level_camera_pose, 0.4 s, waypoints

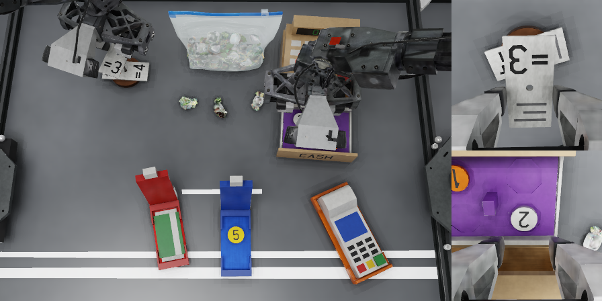R 132 750 296, -1 100 0, -100 -1 7, 37. L -205 738 409, -1 100 1, -94 -2 34, 39. Camera 826, -1 96 28, 100 1 0
R533688324499600500400499507037 L449684352499600501406498534039

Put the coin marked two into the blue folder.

R533688324500600500400500508037 L448688352498600501406498534000
